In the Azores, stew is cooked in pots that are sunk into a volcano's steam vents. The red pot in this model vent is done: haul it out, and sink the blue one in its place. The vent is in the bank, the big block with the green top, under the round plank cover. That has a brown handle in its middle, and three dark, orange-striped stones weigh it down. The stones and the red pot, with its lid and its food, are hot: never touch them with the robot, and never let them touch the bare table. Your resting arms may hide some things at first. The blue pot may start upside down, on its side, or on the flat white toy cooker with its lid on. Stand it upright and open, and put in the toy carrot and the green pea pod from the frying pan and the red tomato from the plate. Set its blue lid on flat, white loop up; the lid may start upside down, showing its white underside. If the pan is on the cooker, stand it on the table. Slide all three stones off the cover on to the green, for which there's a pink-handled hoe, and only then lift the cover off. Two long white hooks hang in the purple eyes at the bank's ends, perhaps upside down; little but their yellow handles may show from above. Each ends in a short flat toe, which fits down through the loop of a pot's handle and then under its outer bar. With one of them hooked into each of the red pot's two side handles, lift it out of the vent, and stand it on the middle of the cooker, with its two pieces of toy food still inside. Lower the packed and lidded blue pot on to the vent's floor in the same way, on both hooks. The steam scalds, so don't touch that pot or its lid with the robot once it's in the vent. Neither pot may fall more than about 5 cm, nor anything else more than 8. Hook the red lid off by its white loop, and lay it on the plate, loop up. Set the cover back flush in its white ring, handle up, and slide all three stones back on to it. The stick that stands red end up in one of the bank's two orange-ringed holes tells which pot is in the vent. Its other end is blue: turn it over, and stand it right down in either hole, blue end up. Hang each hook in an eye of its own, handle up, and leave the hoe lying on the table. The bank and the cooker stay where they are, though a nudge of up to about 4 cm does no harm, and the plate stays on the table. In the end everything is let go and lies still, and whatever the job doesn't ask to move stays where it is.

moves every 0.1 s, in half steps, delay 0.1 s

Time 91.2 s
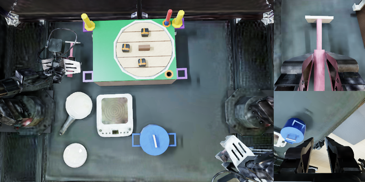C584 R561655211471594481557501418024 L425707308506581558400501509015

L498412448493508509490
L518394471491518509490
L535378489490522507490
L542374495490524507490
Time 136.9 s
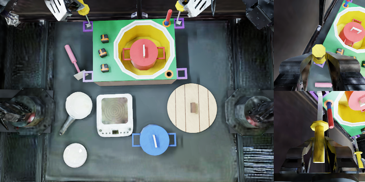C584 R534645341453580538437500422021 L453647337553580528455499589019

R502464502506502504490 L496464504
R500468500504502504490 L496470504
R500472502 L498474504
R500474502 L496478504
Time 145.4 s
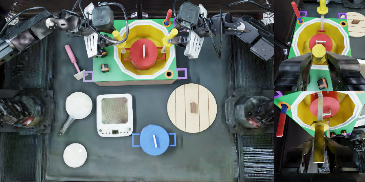C584 R524653311430569517476499403021 L483654309570571508491497600019

R504518500 L502508500
R506516502500500502490 L502510500
R506516502 L502510502
R506516502 L502510502
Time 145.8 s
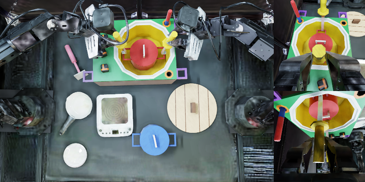C584 R524656310429569516477499403021 L484656309571570508491497600019

R504516502 L502510500
R502516502 L502516500
R500516502 L502514500
R494512502 L508514501
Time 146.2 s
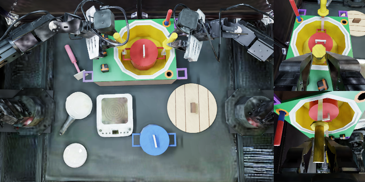C584 R525659310429569516477499403021 L484658309571570508491497600019

R490510503 L512510501
R488510501 L514508501
R500500500 L500500500
R500500500500500500490 L500500500
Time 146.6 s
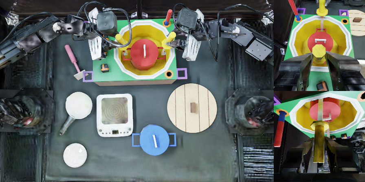C584 R524659311428568517476499403021 L485660309570571508492497600019

hold
hold
hold
hold
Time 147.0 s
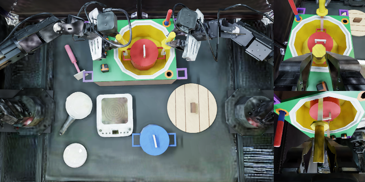C584 R524659311428568517476499403021 L485660309570571508491498600019

R504496500500498502490 L498494502
R506492500500498504490 L498490502
R508486499500498506490 L496486502
R508486499500498506490 L498486504502500498490
R500488500 L500484506
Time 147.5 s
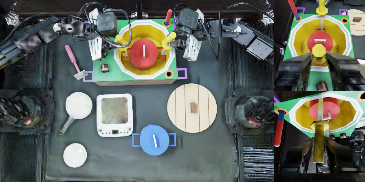C584 R524659311427567516478499402020 L485661308570571507492498600019

R492492501 L504486506
R488492501 L506488506
R484494501 L513488507
R478496502 L517490507
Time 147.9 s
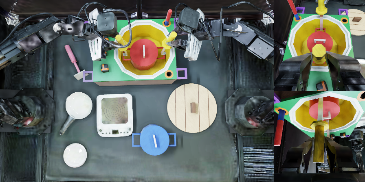C584 R524659311427566515478498402020 L485661308570571507492498600019

R482492499 L516492505
R484494499 L514494505
R486496499 L514494505
R488500501 L511498507
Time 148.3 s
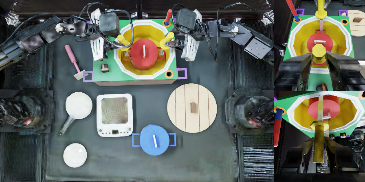C584 R522660311426566515478498402020 L487661308570571508492497600019

R492502501 L508502505
R494504500 L504504506
R496508498 L502508504
R500512498 L500516502
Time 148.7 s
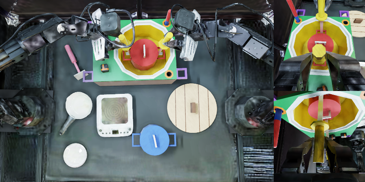C584 R521660311426565516478499403020 L487661309571570508492497600019

R502514498 L498516502
R502514498 L498518502
R502516500 L496518504
R502516500 L496518504
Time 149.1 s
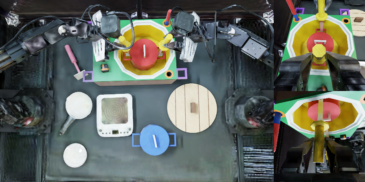C584 R522663311426565516478499402020 L487664309571570508492497600019

R502516500 L496516506
R502516500 L496520506
R502512502 L496516506
R502506502 L496510506
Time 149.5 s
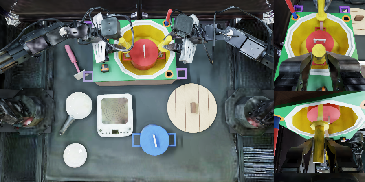C584 R522665310426565515479499402020 L487666308571570508493496600019

L498504506
L499502508
L499502508
L499502508
L499502508
L499502508
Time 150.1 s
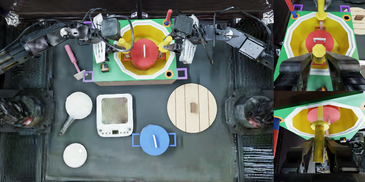C584 R522666310426565515479498402020 L487667308571570508493497600019

L498500506
L498498506
L497498508
L498500506
L498498506
L498500506
L497498508
L498498506
L497500508
L496498506
L498500506
L498500506
L496500506
L498498506
L498500506
L498500506
L498500506
L498500506
R504496502 L491498509498498502490
R512494505 L485498511498496506490
R518494503 L479496512498496506490
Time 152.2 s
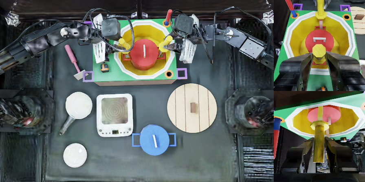C584 R522666311426565515478498402020 L486668308570571507492497600019

R524494502 L477494510
R520494499 L482488507
R514496499 L484486505
R508494497 L488486503
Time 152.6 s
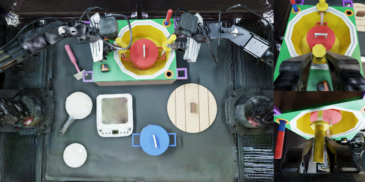C584 R526666311426565516478499402020 L484669309568573507491498600019

R506496498 L490488503
R504490500502500502490 L492480505
R502482500 L494476504
R500474500 L496466506
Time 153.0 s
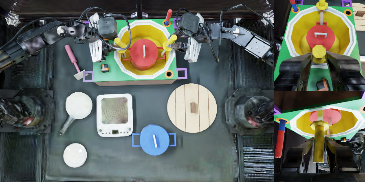C584 R526665311426565516478499402020 L483668309568573507492498600019

R500470500 L499458508
R498460502 L501450508
R496454504 L501446508
R496452502 L500444506
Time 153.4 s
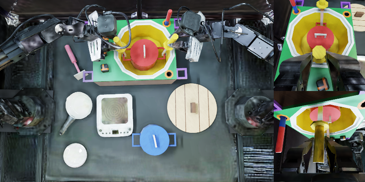C584 R526663311426565515479499402020 L483665309568573506492499600019

R496450502 L500440506
R498460502 L500452506
R498472500 L500466506504500496490
R498482502 L498474506504500496490
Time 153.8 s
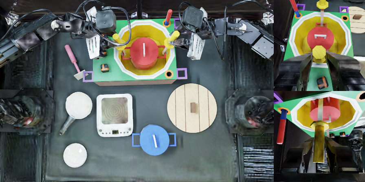C584 R526657311426566515479499402020 L483660309567574507492499600019

R498484502 L498476506
R496484502 L498476506504498496490
R496486502 L500476506504498496490
R496486502 L500476506504498496490
R496484502 L501476508504498496490
R496484502 L501476508504498496490
R496484502 L498476506504498496490
R498484502 L500476506504498496490
R496486502 L500476506504498496490
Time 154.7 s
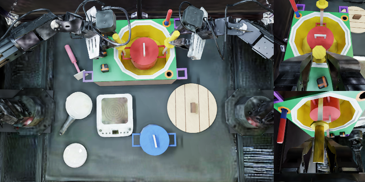C584 R526657311426565515479499402020 L483659309567574506492499600019

R498488502 L500478506504498496490
R498490500 L500478506504498494490
R498490502 L500478506504498494490
R498490502 L500476506
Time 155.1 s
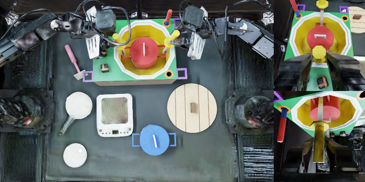C584 R526656311426565516479499402020 L483659309567573507492498600019

R498490502 L498480506
R498490500 L498482504
R498490502 L498480504
R498492500 L498482504
R500490502 L498480504
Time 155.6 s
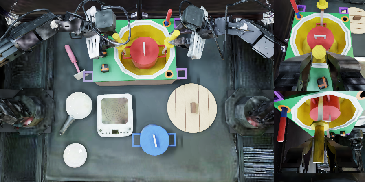C584 R526656311426565516479499402020 L483659309568573507492498600019

R500492500 L498482504
R500492500 L498480504
R498494500 L498480504
R498494500 L498480504
R496472500500500500490 L500452504502498498490
R496450502498498498490 L500424504
R496432502 L500412502
R498426500 L498414502
R500426500 L498416502
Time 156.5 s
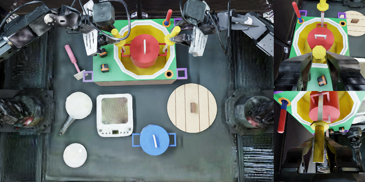C584 R525648311426566514479498402020 L483650309568573507491499600019

R500424500 L498416502
R502424500 L498418502
R502424500 L498420500
R500426498 L496420498
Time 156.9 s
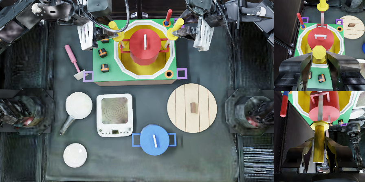C584 R525638311426566514479498402020 L483639309568573507491498600019

R498424494 L496422496
R486448469 L482446471
R470472442 L472472446
R458490417 L462488425
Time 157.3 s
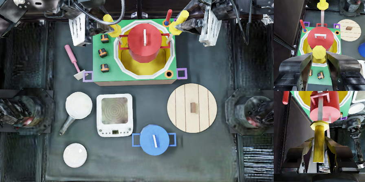C584 R525626309427566515477498403020 L481627307568573508490498599019

R455496411 L460498415
R458504413502500500490 L460500413
R458506415 L460502417500502500490
R458504415 L462502419
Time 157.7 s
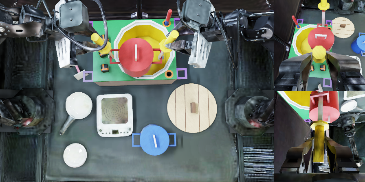C584 R517625295426566515477497403020 L474626293568572509490497599019

R458504415 L462504419
R460506415 L462506421500502502490
R460506415 L462506419
R458508415504500500490 L462506421
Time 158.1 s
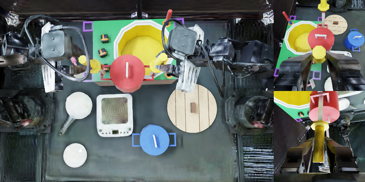C584 R510625280426566516477497403020 L467626279569572508491497600019

R456506417 L462510421500504502490
R454504417 L462512423
R452502419 L462514425
R452508421 L462516425
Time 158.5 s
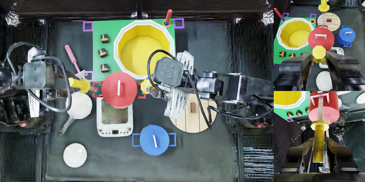C584 R504626266426566516475496403020 L459626265569572507492498600019

R454512421506500500490 L464520424500504504490
R458526425 L469534434
R463536432 L474548442
R475552458 L485566465
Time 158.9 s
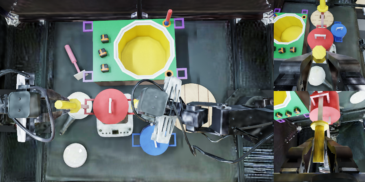C584 R497629253427566517474497403020 L453629252569572505493499600019

R486568477 L497576482
R495576492 L504578500
R498576496 L506576504
R500572496 L506574502
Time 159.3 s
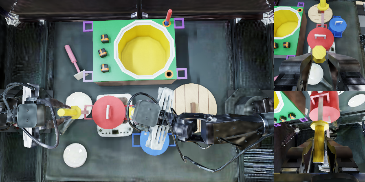C584 R495639249426565518474497403020 L451640248569572506494499600019

R498570496 L508570499
R498548494 L508546499
R498528494 L506526500
R500512496 L506512500
